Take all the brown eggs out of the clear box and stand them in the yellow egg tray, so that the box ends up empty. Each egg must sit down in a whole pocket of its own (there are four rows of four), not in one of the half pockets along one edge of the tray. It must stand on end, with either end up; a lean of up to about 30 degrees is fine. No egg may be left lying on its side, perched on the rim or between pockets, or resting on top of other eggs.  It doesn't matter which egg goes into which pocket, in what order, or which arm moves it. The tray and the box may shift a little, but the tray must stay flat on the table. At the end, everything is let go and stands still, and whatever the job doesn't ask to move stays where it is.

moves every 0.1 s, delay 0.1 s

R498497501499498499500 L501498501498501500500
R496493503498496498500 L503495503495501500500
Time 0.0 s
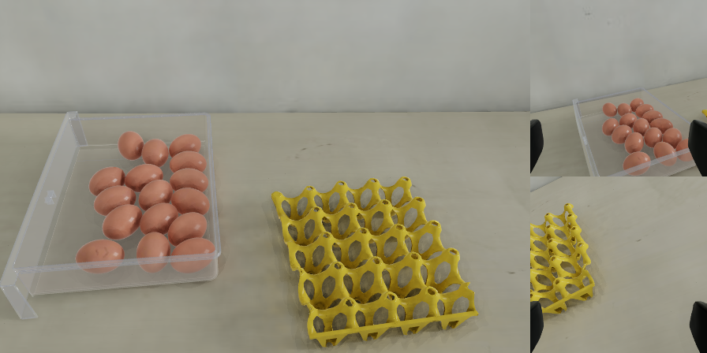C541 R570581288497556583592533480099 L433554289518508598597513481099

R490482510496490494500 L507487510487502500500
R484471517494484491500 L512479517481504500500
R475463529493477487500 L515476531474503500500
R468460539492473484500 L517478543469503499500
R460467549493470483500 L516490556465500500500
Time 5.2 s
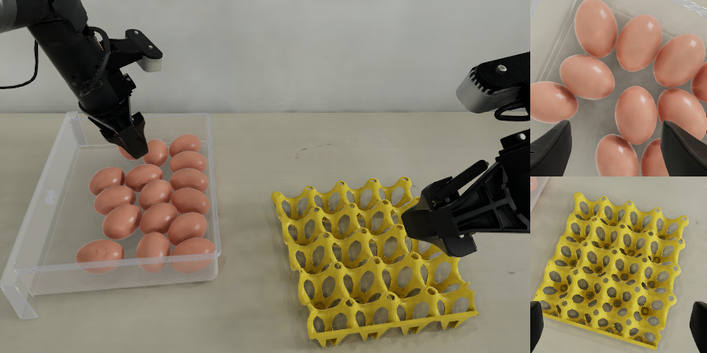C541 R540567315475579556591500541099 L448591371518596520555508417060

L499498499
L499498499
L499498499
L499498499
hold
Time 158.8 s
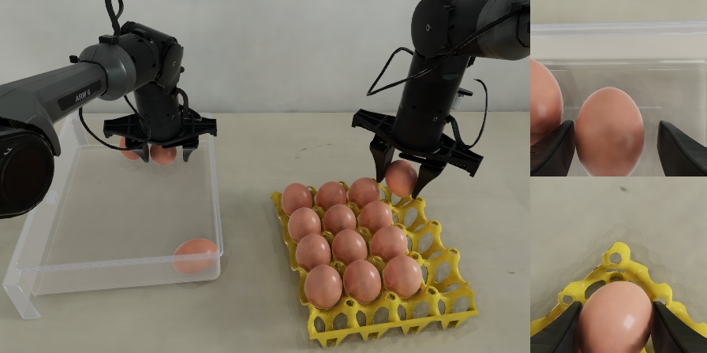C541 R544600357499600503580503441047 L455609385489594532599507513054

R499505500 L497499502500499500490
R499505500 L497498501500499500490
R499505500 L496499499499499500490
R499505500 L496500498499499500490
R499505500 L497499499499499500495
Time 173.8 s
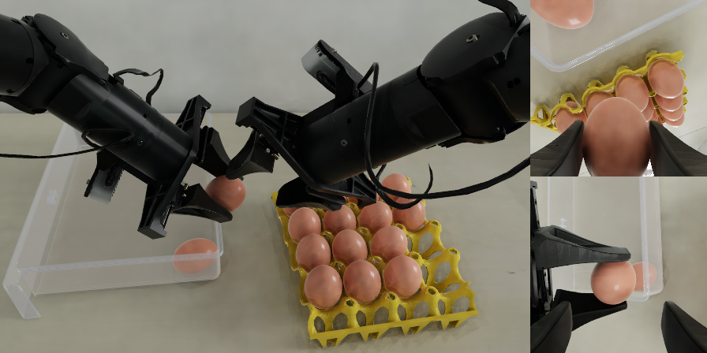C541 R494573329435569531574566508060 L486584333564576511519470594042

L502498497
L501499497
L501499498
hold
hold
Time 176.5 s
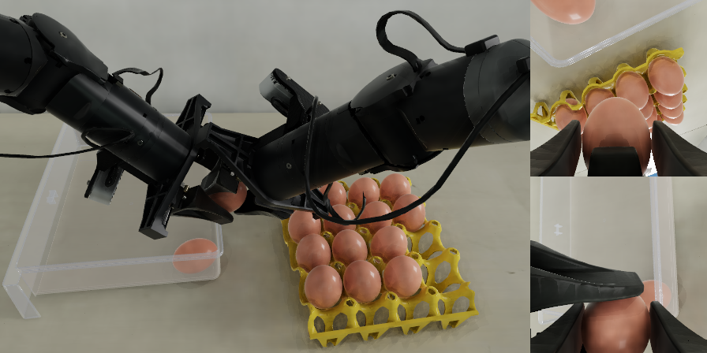C541 R484582334435568532574567508042 L486583332564576512518470594050

R506501499 L492497501
R516500496499500499500 L483495501501502500500
R526497494 L475494501501504501500
R534496495496503497500 L475496501507515502500
R537498495493505494500 L478500500512526504500
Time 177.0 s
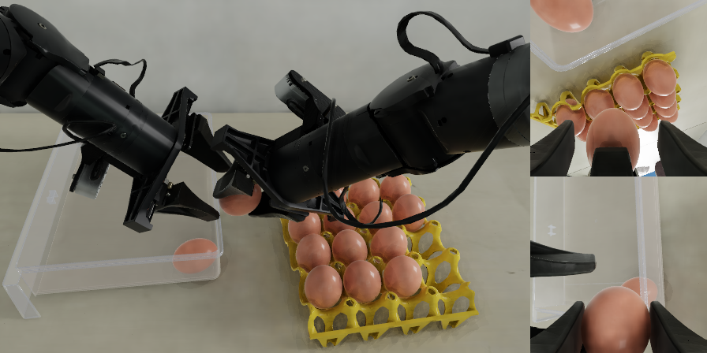C541 R490582333436569534575566506042 L482581333565575512518469593056

R541502494488509490500 L485503501520540506500
R545505494486511487500 L490508502524549508500
R548507494484513485500 L492512502527556509500
R550506496484514484500 L492513501528558510500
R550504498484514483500 L491513501530558510500
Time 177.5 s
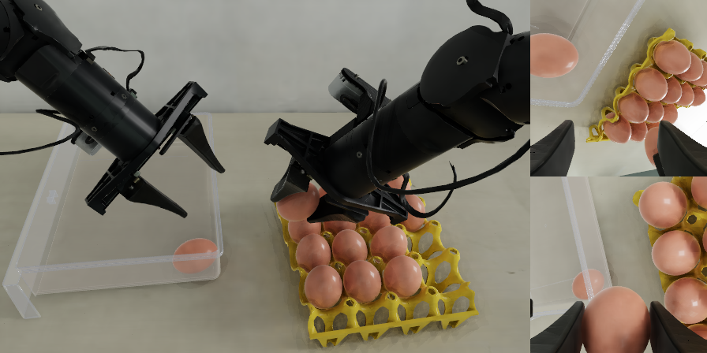C541 R505583331449581530582556489042 L478581334562578500561452563056

R551503499484515483500 L491513502531558511500
R552503498484515483500 L493513502531558511500
R553504497484515483500 L493513503530559511500
R553506497484515482500 L492513503528559511500
R553508496483516482500 L492513503526560511500
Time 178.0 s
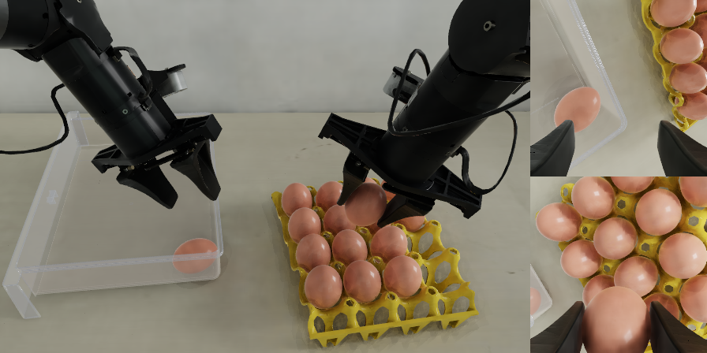C541 R526584330476596517587529461042 L475585336544589493584456468056

R549508496484515483500 L492512503523555510500
R545507496486513485500 L493511503520550510500
R533505497490509489500 L494509503515535507500
R524504498492507492500 L496507504510524505500
R515502499495504495500 L497505504506512503500
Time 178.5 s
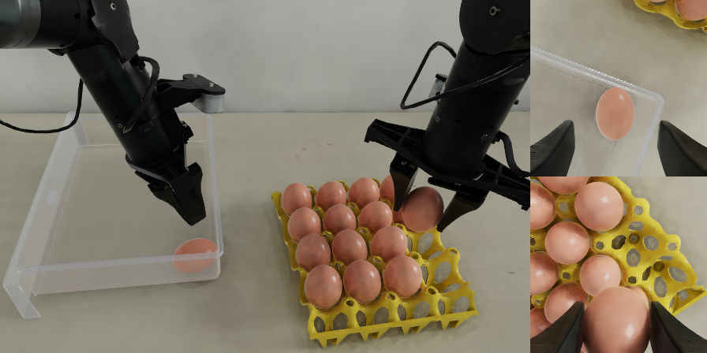C541 R541586330496600504583506444042 L474588336529596494546481413056

R510502500497503496500 L497504503503506502500
R508502500498502497500 L497504502501503501500
R507502500498502497500 L497504501
R507502500498502497500 L497504501
R507502500498502497500 L497504501
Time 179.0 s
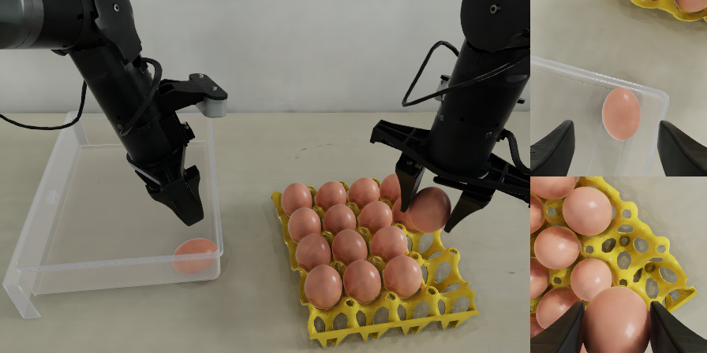C541 R543586329497600502582503443042 L474589336528596495540484410056

R507502500498501497500 L497504501
R506502500498501498500 L497504501
R506502500498501498500 L498503501
R506502500498501497500 L499502501
R506502500498501497500
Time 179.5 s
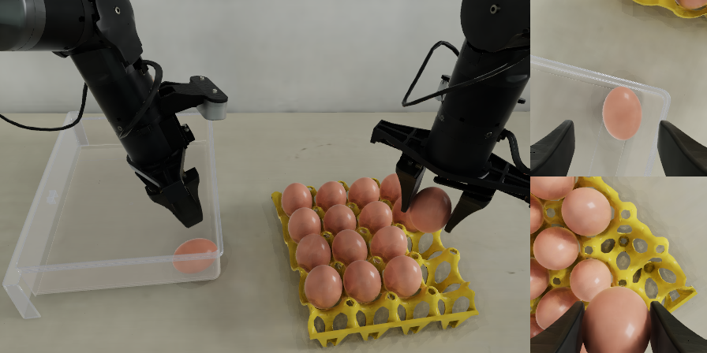C541 R543586329498600502582503443042 L473589336527596495539484409056

R506502500498502498500
R506502500498501498500
R507502501498501497500 L500502501499500501500
R507503502499501497500 L501505501498500501500
R509506504499502497500 L501511500496500501500
R511509507500502496500 L501515500494500501500
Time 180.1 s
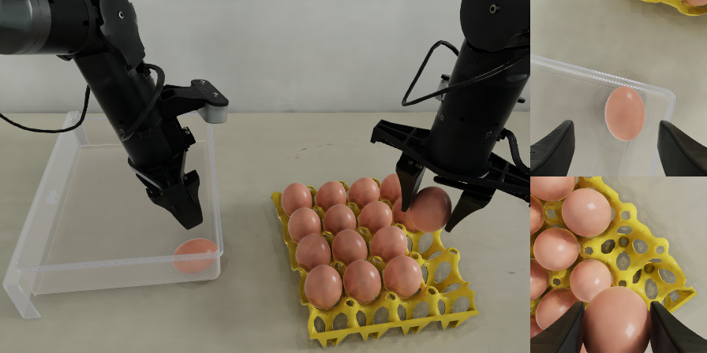C541 R543586330498600502582503443042 L473591337526596494539484409056

R513511510501502495500 L501519499494500501500
R514512512502501495500 L501520498494501501500
R513514512503501496500 L501517498495501501500
R512516511503502496500 L501514499496501501500
R511518507501502496500 L502509499497501500500
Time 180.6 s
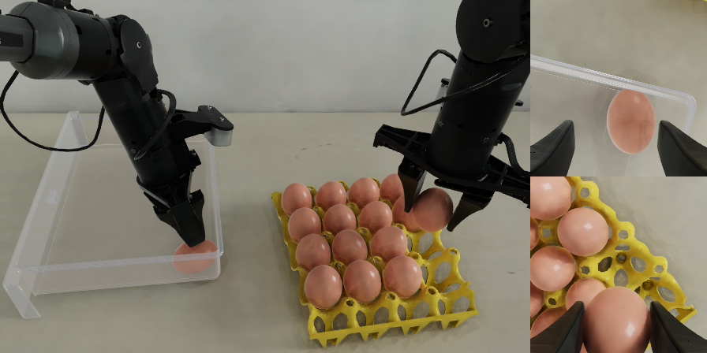C541 R545589332501600504582502443042 L473599337524596488539479410056

R509519504500502497500 L502506498497501500500
R508519502499501497500 L502505496497501500500
R507518501 L502504494496501500500
R507517501 L502505493496501500500
R507516500 L502506493496501500500
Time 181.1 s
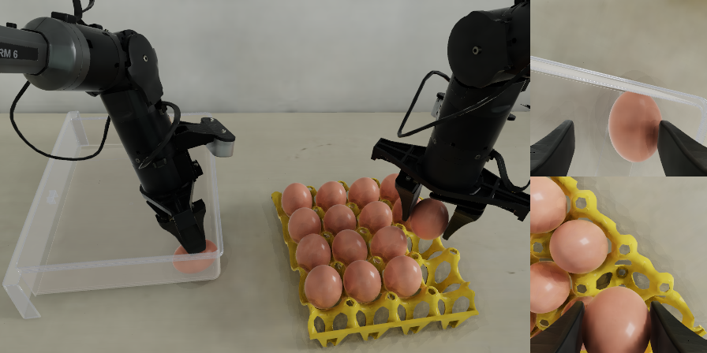C541 R546595334502600506582502443042 L473603336523596484538476411056

R507514500 L503509495497501500500
R507513500 L503513496
R506511500 L502516496
R506510500 L502519497
R506509500 L501519498
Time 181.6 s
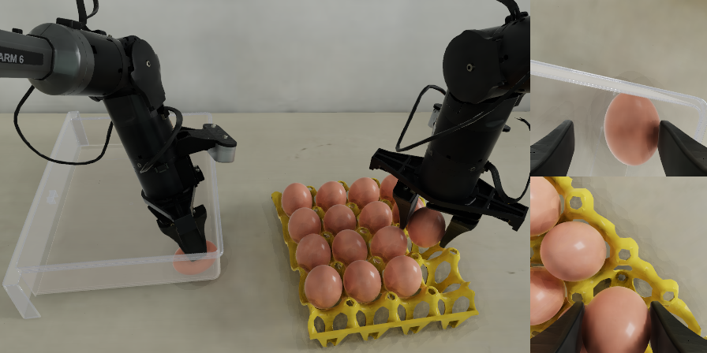C541 R546598334502600506582502443042 L474604335524595482537474411056

R506509500 L500520498
R507508499499501498514 L500520498499500500495
R507507499499501498511 L500519498499499501495
R506506499499501498505 L499519499499499501490
R506505500 L498519500499499501490
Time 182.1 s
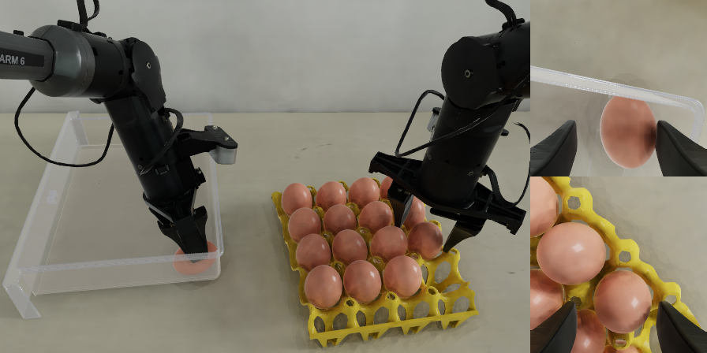C541 R546599334502600506582502443053 L474605334525595480536472411051

R506505499 L498519501500499502490
R507505499 L497519502500499502490
R507505499 L497513501500499502490
R506505499 L497512500500499501495
R506505499 L497512501500499501495
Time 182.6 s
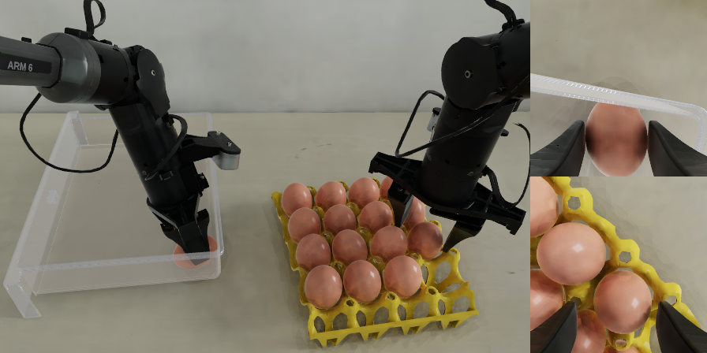C541 R546599334502600506582502443053 L475607334525595480536472411041

R507498499 L497506501501499501495
R507492499 L496500500502499501505
R504479499499501499500 L497482500503494500500
R500466500501500500500 L498464500504490499500
R489465499504496503500 L502454500499477497500
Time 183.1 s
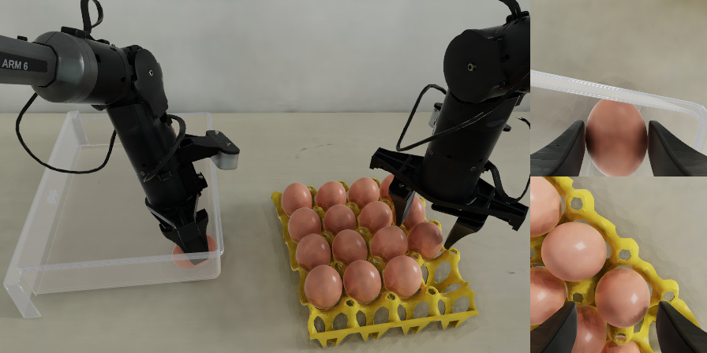C541 R546598334502600507582502443053 L475606334525595482537473411041

R479471497506493507500 L505451499495466495500
R467479495508489511508 L508464495485455494500
R459485494510487513508 L510476493479448492500
R455487495512486514500 L511484492473445492500
R453487497512486515500 L512486493471444491500
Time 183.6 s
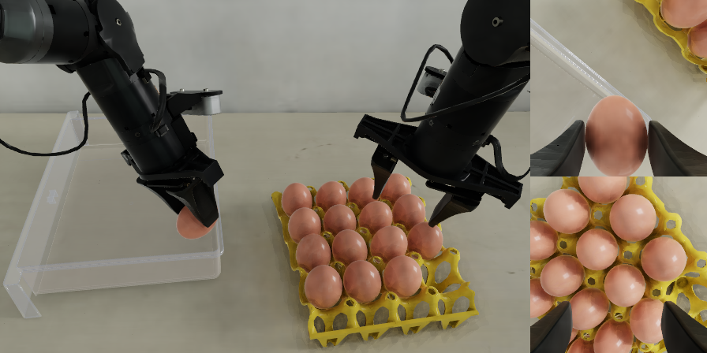C541 R535585333488598517587519455060 L477592335537592488575463446041

R453486497513486515500 L513485495470445491500
R453485497513486516500 L513484495469445491500
R453485497513486516500 L514484497471444491500
R453484497513486516500 L514484499472443492500
R453484497514486515500 L513484501474443492500
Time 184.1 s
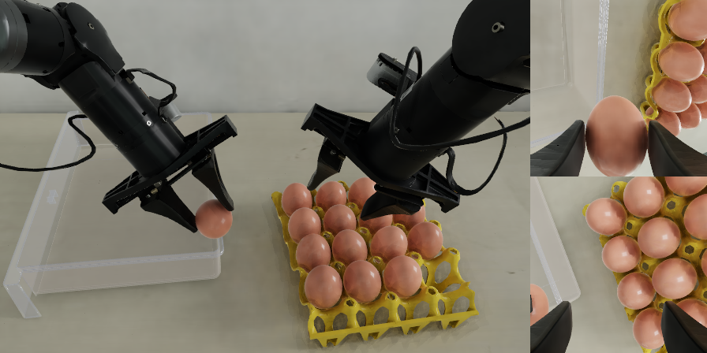C541 R515579331461588528586545478060 L481589332556582488581450530041

R454484497514486515500 L513484502474443492500
R458486497512487514500 L512485502476448492500
R463487498511488512500 L511486501479453493500
R474492499508492508500 L509489500485467494500
R483497500505495505500 L507490500490478496500
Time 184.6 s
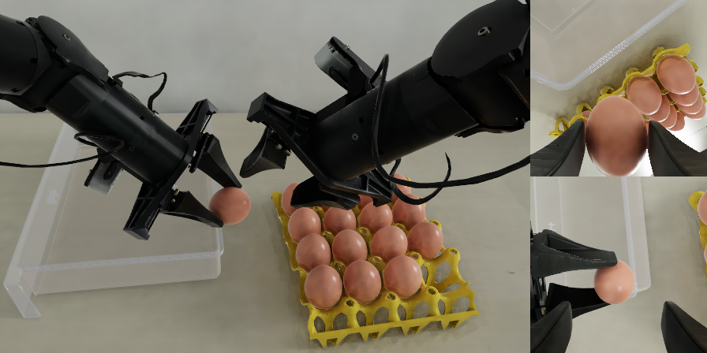C541 R498573329439573532577564502060 L485585333563577506536464586041

R492503500501498502500 L504492500495489497500
R497506500 L503493500498494498500
R500507500 L503494499500497498500
R500507500 L503494499
R500507500 L503494499
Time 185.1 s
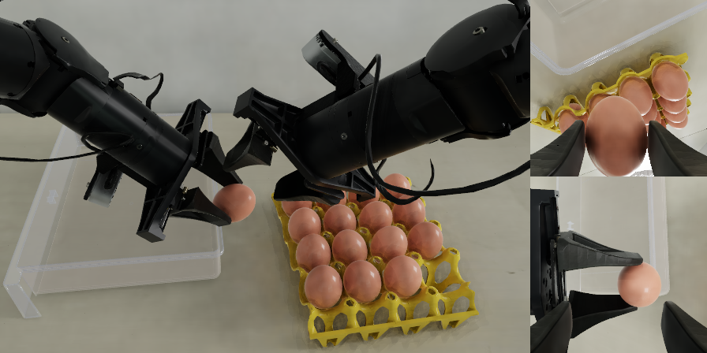C541 R494571329434568533573567509060 L486585332564576510519471594041

R501507500 L502494499
R500507500 L502494499
R500507500 L502494499
R500507500 L502493499
R500506500 L503494499
R500506500 L502495500
R500507500 L502496499
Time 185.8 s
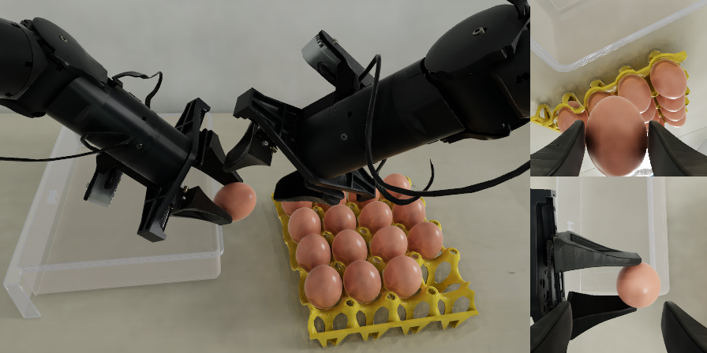C541 R494571329434568533573567509060 L486584332564576511518471594041

R500507500 L502496499
R500506500 L502496499
R500506500 L502496499
R500507500 L502496499
R500507500 L501496500
R501507500 L501497500
R501506500
R500506500
R497514503
R494522507
